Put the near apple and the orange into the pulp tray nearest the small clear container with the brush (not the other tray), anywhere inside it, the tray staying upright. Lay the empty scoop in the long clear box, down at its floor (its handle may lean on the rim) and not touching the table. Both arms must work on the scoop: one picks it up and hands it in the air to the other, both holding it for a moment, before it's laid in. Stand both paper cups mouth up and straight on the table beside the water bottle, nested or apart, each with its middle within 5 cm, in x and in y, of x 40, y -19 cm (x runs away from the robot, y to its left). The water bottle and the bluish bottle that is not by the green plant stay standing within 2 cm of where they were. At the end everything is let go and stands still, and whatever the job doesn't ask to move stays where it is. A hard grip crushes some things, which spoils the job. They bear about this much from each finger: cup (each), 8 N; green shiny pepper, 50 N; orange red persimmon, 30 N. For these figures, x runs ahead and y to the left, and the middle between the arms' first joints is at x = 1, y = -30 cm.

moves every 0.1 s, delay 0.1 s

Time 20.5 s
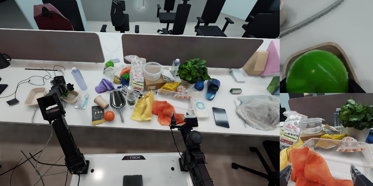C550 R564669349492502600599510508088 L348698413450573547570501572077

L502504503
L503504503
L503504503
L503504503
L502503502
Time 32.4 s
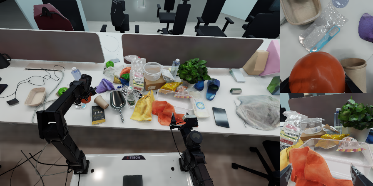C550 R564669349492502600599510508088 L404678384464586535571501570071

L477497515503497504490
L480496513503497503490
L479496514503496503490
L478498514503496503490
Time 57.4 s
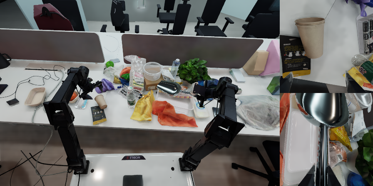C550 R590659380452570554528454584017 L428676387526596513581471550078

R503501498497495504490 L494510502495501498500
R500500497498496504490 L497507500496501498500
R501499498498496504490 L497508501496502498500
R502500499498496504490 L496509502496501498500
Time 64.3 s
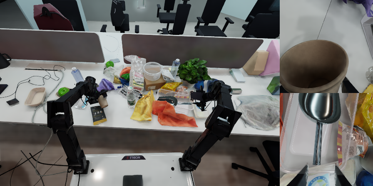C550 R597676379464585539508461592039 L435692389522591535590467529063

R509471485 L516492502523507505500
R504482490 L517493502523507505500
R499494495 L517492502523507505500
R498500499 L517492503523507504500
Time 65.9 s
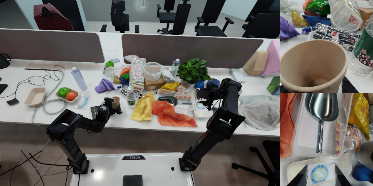C550 R599669375463584539508461592039 L460692382530533590595492471063

L506494500510502501500
L507495499510503501500
L508493500511503501500
L508493499511503501500
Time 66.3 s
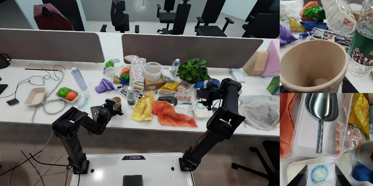C550 R599669375463584539508461592039 L462693381532525591594497467063

L505493499508502501500
L502493501505500500500
L500494502503500499500
L500496501
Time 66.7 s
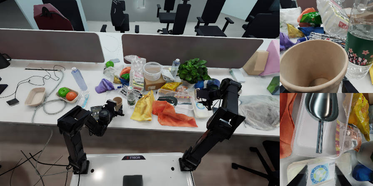C550 R599669375463584539508461592039 L464692381534521592594500466063

L501496501
L501496501
L501497500
L500498500
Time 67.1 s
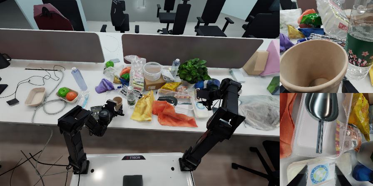C550 R599669375463584539508461592039 L464691381534519592594500466063

hold
hold
hold
hold
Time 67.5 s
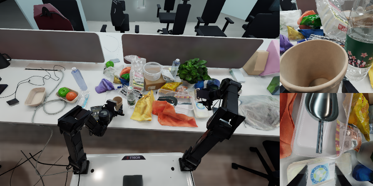C550 R599669375463584539508461592039 L464691381534519592594500465063

L500504500
L500507500
L500508500
L500507500
L500507500
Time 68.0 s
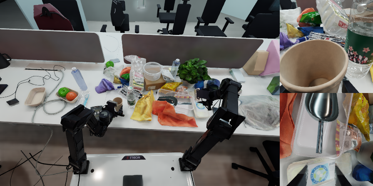C550 R599669375463584539508461592039 L464694381534519592594500465063

L500506500
L500504500
hold
hold
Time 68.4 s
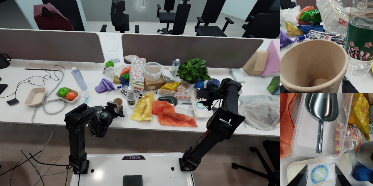C550 R599669375463584539508461592039 L464696381534519592594500465063

hold
hold
L500500500500499501518
L500500500500500501518
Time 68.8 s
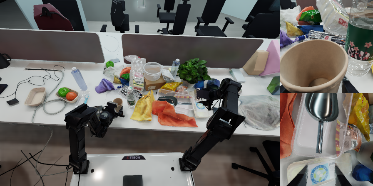C550 R599669375463584539508461592039 L464696381534519592594500465071

L499501500500499500510
hold
hold
hold
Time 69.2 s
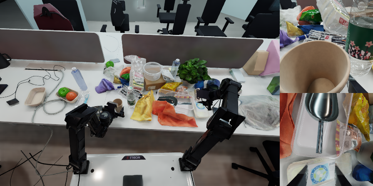C550 R599669375463584539508461592039 L464696381534519592594500466080

L496496490
L492492479
L491488477
L492488480
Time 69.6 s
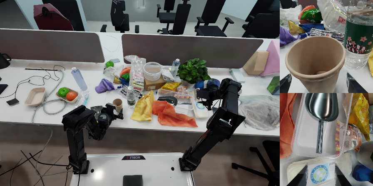C550 R599669375463584539508461592039 L461694375533519592594501466080

L493491484
L496495491
L497497493
L497497492
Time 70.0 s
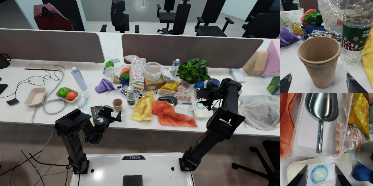C550 R599669375463584539508461592039 L460691370533518592594501466080

L497498492
L497499493
L497498493
L497498493
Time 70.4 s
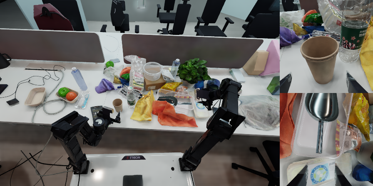C550 R599669375463584539508461592039 L459690367533518593594501466080

L497499493
L498500495
L499501498
hold
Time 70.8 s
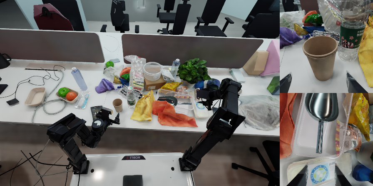C550 R599669375463584539508461592039 L458689365533518593594501466080

hold
hold
hold
hold
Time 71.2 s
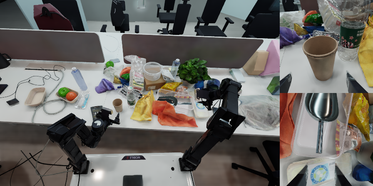C550 R599669375463584539508461592039 L458689365533518593594500466080

hold
hold
hold
hold
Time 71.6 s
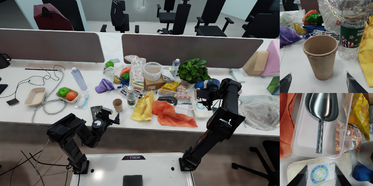C550 R599669375463584539508461592039 L458690365533518593594500466080

hold
hold
hold
hold
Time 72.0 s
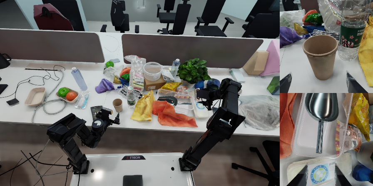C550 R599669375463584539508461592039 L458690365533518593594500466080

done
